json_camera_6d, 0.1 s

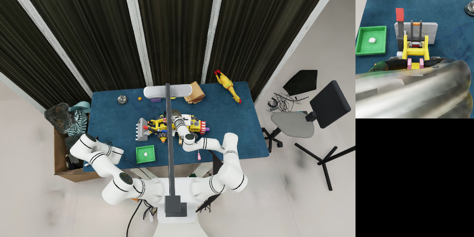R -84 14 1340, -71 37 60, -8 -89 45, 24, tips -5 92 120, -20 114 148, -18 82 83, -33 77 73, -53 77 67. L -536 117 1333, 2 -36 93, -100 -3 1, 26, tips -5 93 136, 14 116 159, 19 77 104, 39 77 99, 54 76 80. Camera 1356, 0 -45 -89
{"right": {"position": [-0.084, 0.014, 1.340], "rotation": [-0.697, -0.276, -0.662, -0.079, -0.888, 0.454], "gripper": 0.024, "thumb": [-0.005, 0.092, 0.120], "index": [-0.020, 0.114, 0.148], "middle": [-0.018, 0.082, 0.083], "ring": [-0.033, 0.077, 0.073], "little": [-0.053, 0.077, 0.067]}, "left": {"position": [-0.536, 0.117, 1.333], "rotation": [-0.021, 0.931, 0.363, -1.000, -0.027, 0.011], "gripper": 0.026, "thumb": [-0.005, 0.093, 0.136], "index": [0.014, 0.116, 0.159], "middle": [0.019, 0.077, 0.104], "ring": [0.039, 0.077, 0.099], "little": [0.054, 0.076, 0.080]}}

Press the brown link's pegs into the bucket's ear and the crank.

{"right": {"position": [-0.084, 0.014, 1.340], "rotation": [-0.696, -0.275, -0.663, -0.080, -0.888, 0.453], "gripper": 0.000, "thumb": [-0.006, 0.092, 0.120], "index": [-0.020, 0.114, 0.148], "middle": [-0.018, 0.082, 0.083], "ring": [-0.033, 0.077, 0.073], "little": [-0.053, 0.077, 0.067]}, "left": {"position": [-0.543, 0.151, 1.336], "rotation": [0.049, 0.933, 0.357, -0.997, 0.065, -0.035], "gripper": 0.034, "thumb": [-0.005, 0.093, 0.136], "index": [0.014, 0.116, 0.159], "middle": [0.019, 0.077, 0.104], "ring": [0.039, 0.077, 0.099], "little": [0.054, 0.076, 0.080]}}
